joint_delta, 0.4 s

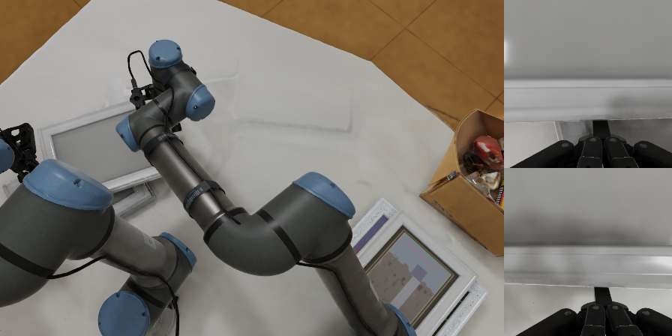R joints -35 -138 -56 -79 102 -72, 517 345 87, -19 8 -98, 80 59 -11, 0. L joints -17 -103 -109 -69 85 126, 287 659 87, 2 -21 -98, -80 -58 11, 1. Camera 125 -14 1148, 30 9 -95, 28 -96 0

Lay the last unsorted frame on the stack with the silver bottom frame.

R518503498503503497500 L530515482503501511499
